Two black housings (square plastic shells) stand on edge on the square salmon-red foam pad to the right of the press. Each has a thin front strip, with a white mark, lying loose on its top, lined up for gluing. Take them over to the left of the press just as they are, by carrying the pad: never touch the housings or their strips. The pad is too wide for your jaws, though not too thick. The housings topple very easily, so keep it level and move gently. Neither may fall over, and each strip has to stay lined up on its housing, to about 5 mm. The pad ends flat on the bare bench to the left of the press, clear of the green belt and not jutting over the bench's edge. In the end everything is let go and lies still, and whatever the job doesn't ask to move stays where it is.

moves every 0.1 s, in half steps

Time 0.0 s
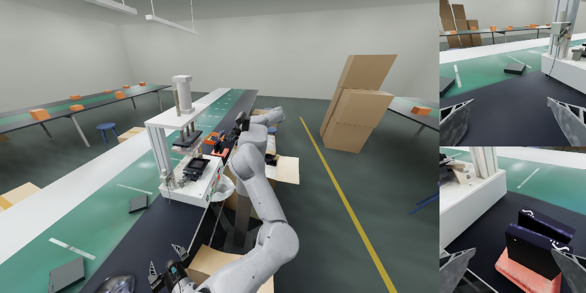C532 R518671555420557481477501597082e610594515 L444668317433526569572501569083e550631313

R496500501499502498484
R493500503500502496484
R483498505501504491491
R475498508501508487500
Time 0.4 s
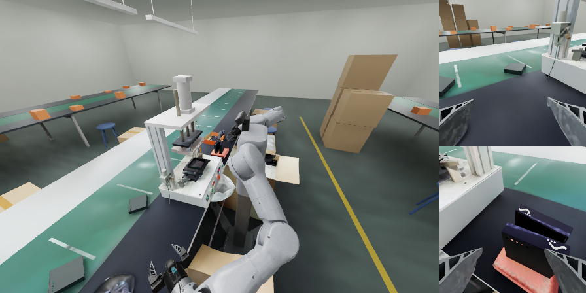C532 R516671556422561484481502598067e609594516 L444668317433526569572501569083e550631313

R473498507502506488500
R472498505500506489500
R471500507499508487500
R468498506500506485500
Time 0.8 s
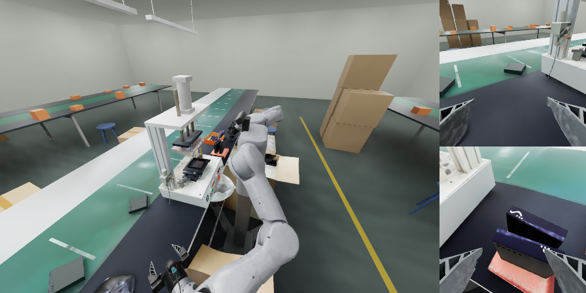C532 R511671558428568488488504599067e607593517 L444668317433526569572501569083e550631313

R468498506500506485500
R475496503501504491500
R475496503501504491500
R475500508501508487500
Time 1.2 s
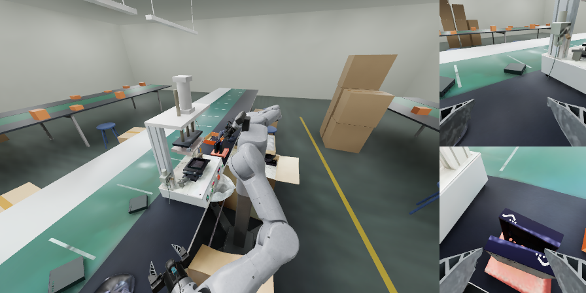C532 R507671560434575492493504600067e605593520 L444668317433526569572501569083e550631313

R466496507501508487500
R468498506499508487500
R474498504501504491500
R474498506500504489500
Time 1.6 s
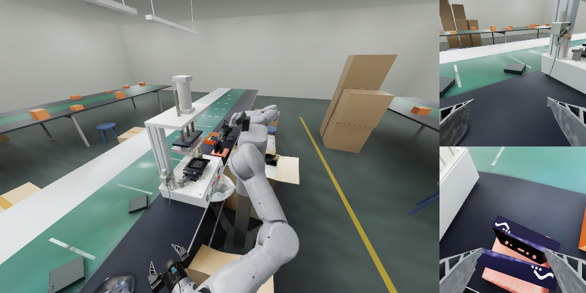C532 R502672561441581495499505600067e600593523 L444668317433526569572501569083e550631313

R471498509501508487500
R465496510501508487500
R464494508501506487500
R471494507501504491500
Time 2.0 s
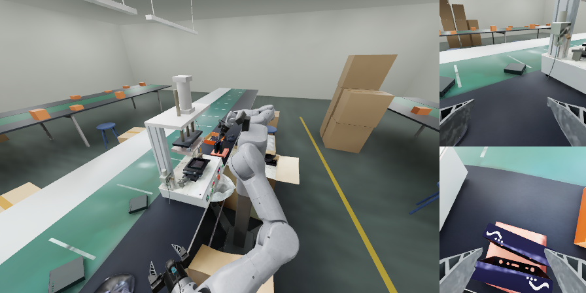C532 R497671563450586499505504600067e594594527 L444668317433526569572501569083e550631313

R470496506501506491500
R471498509501508487500
R464496508501508487500
R464496508501508487500
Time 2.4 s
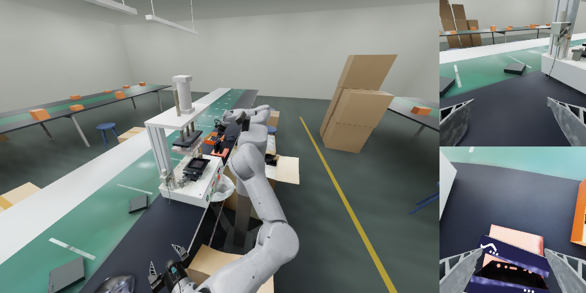C532 R493672565459591502512503599067e588595530 L444668317433526569572501569083e550631313

R472498505501504491500
R472500505501504491500
R474506510499508487500
R467506509501508487500
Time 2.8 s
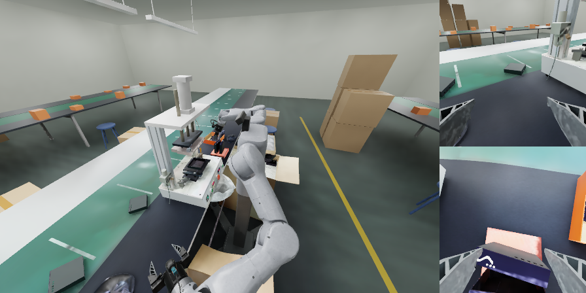C532 R488673567467594504518502598067e580596533 L444668317433526569572501569083e550631313

R466506507501508487500
R473504502501506491500
R480506504500506489500
R481506506499506487500
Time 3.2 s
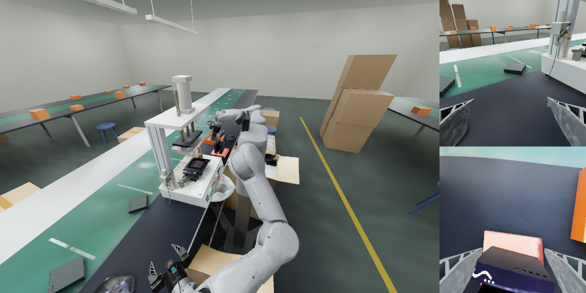C532 R485677567474596504522502598067e572595535 L444668317433526569572501569083e550631313

R474496510502506488500
R471486518504506490500e441456504
R474490517505504491500
R482500509503504492500
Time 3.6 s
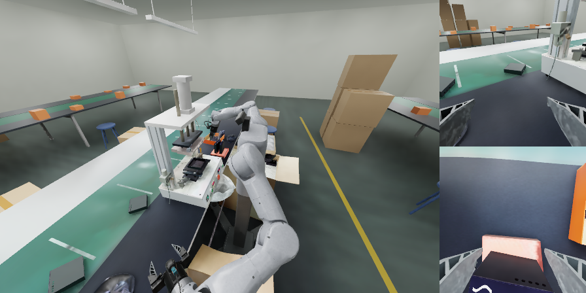C532 R481676569480598506526499596067e562589536 L444668317433526569572501569083e550631313

R490508506503504492500
R495508504501502493500
R494508502500502494500
R494508502500502494500e466474496
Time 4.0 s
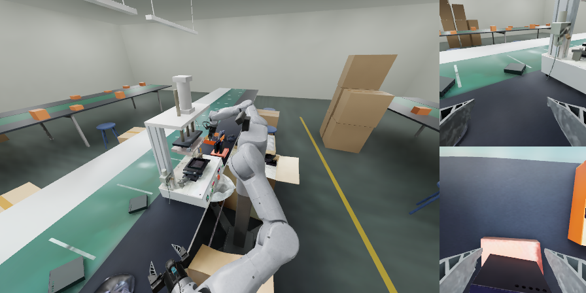C532 R479678569485599506529498596067e557587536 L444668317433526569572501569083e550631313

R495508504501502493500e463470493
R492500507504502494500
R490500506
R493506503500502496500
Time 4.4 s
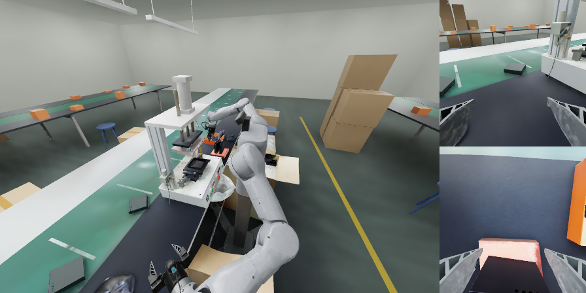C532 R478679570487599508530496595067e552584535 L444668317433526569572501569083e550631313

R494508502500502494500e460478490
R493506503500502494500e456472487
R492500507504502494500
R490502506503502497500
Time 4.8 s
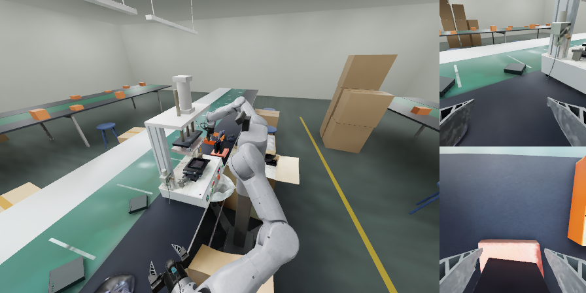C532 R476680571491599508532495595067e544581533 L444668317433526569572501569083e550631313

R494508502500502496500
R496504501e470486490
Re479484491
R500496504
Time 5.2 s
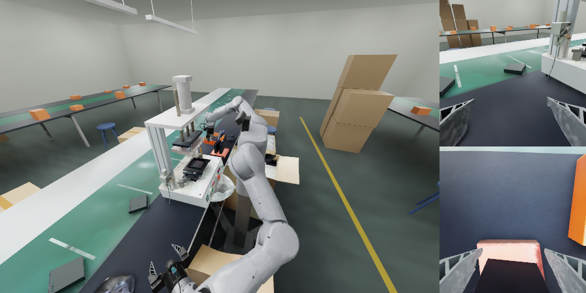C532 R476681571493599507533495594067e540579532 L444668317433526569572501569083e550631313

R498496501
hold
hold
hold
hold
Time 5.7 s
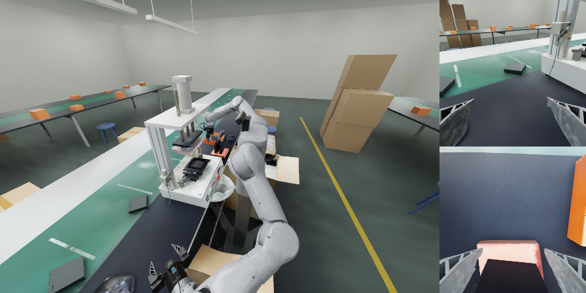C532 R476681571493599508533495594067e540579532 L444668317433526569572501569083e550631313

hold
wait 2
R500508500499500498500
R500516500
R502526499500500496500
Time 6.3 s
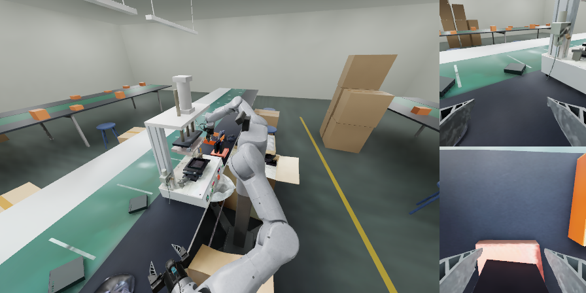C532 R476683571494600507533495594067e538580531 L444668317433526569572501569083e550631313

R501528497498500494500e458500487
R499530498498498494500e452502482
R504530505501498491500
R502532499499500492500
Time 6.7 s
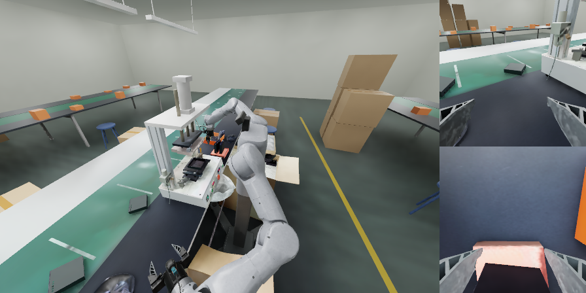C532 R476688571498600506533495594067e532581529 L444668317433526569572501569083e550631313

R504524499
R501524497500498496500
R499528498499500496500e464512486
R499532496498500494500e458518482
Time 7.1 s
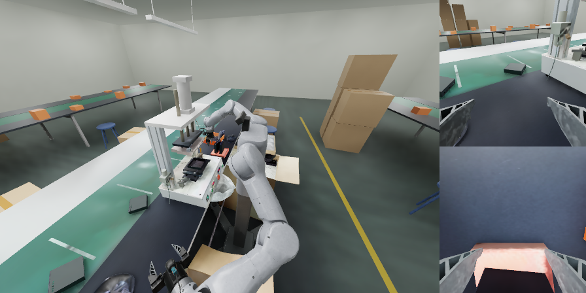C532 R477694570500600504533496594067e527585528 L444668317433526569572501569083e550631313

R505530502501498491500
R504532499500498494500
R504532499500500494500
R501526497
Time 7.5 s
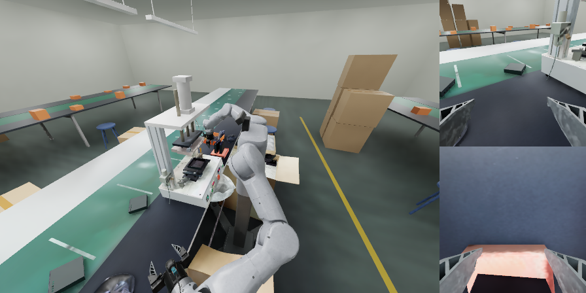C532 R478699571505600504533494594067e522590526 L444668317433526569572501569083e550631313

R501526497498500494500
R501528497498500494500e472530483
R503532497498498494500e471532481
R506532498500498494500
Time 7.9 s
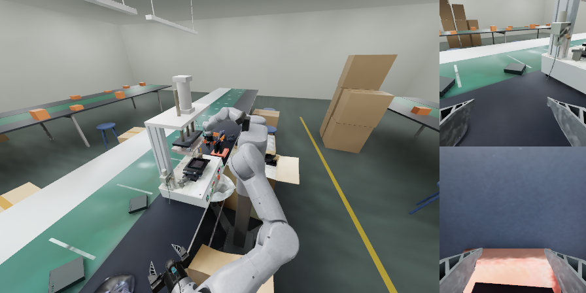C532 R478704570507600502533495594067e518595523 L444668317433526569572501569083e550631313

R504526499
R507526497500500494500
R507526495497500493500
R507526495497498493500
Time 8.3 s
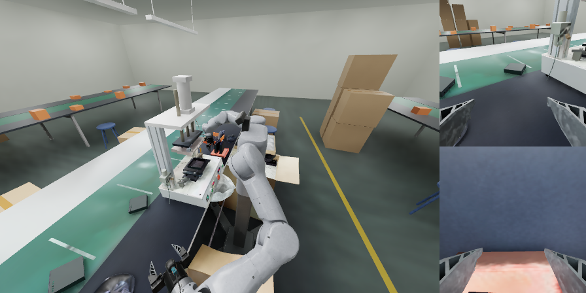C532 R479709570511599501533495594067e516601522 L444668317433526569572501569083e550631313

R512518493497498493500
R516512491499500492500
R520506492499500492500
R520504492497500493500e488500492
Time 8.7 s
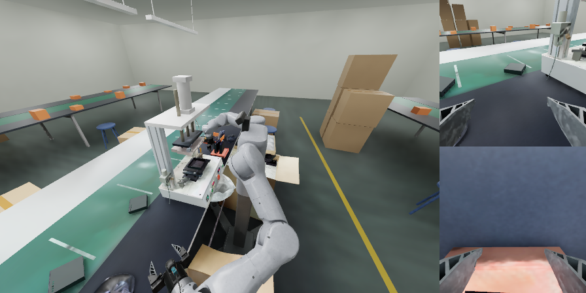C532 R483711568516599499533495594067e515603521 L444668317433526569572501569083e550631313

R520500492498500494500e489490494
R523498497
R523500493
R525500492
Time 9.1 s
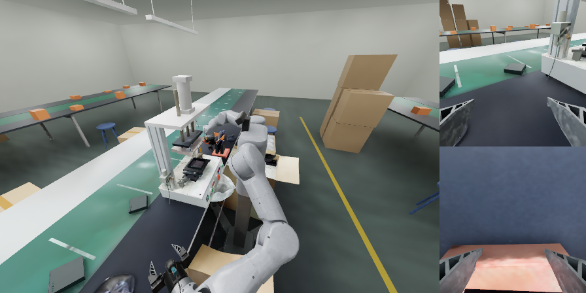C532 R486711567518598500531495595067e515600521 L444668317433526569572501569083e550631313

R525500492499502496500
R525500492e497484499
R526500494
R526498494
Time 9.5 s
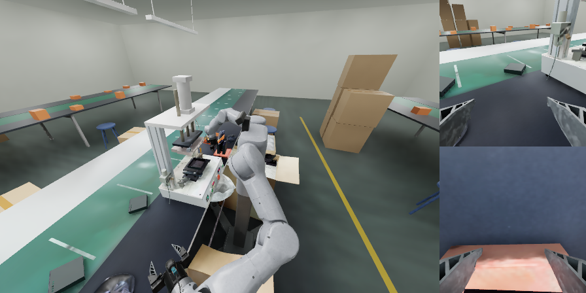C532 R491711566519598499532495595067e515596521 L444668317433526569572501569083e550631313

R513498495
R514500497
R516500496
R519500494e493492494
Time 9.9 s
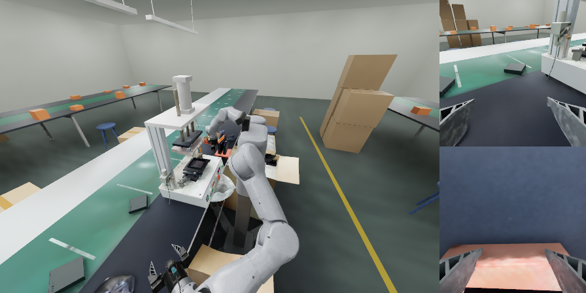C532 R493711565519598499532495594067e516594522 L444668317433526569572501569083e550631313

R517500495499500496500e490494491
R516500496
R511502496
R513502495
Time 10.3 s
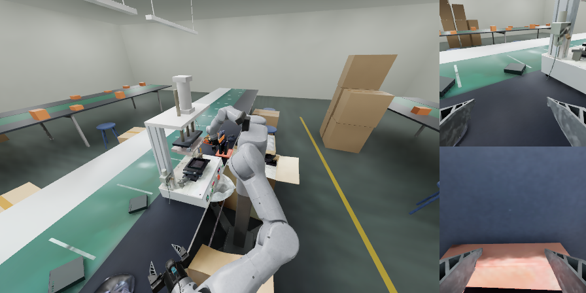C532 R495711564520598499532495595067e515592521 L444668317433526569572501569083e550631313

R514500497
R514500497
R514500497
R514500497
